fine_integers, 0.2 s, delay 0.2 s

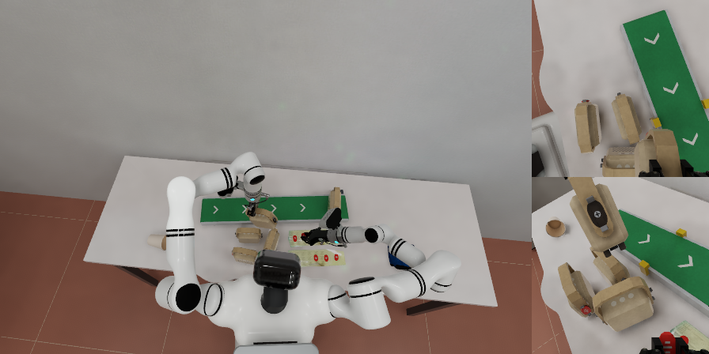R 290 -129 175, 23 63 -74, 76 -59 -27, 17. L 348 74 305, 4 4 -100, 95 -31 2, 22. Camera -120 2 1398, 49 2 -87, 1 -100 -2
28964,-12917,17503,-23225,-9940,-6589,1683,34799,7407,30500,-25292,-18379,-873,2194

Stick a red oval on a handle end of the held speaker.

28904,-10438,21857,-20709,-11444,-8856,960,34802,7390,30510,-25067,-18377,-933,0
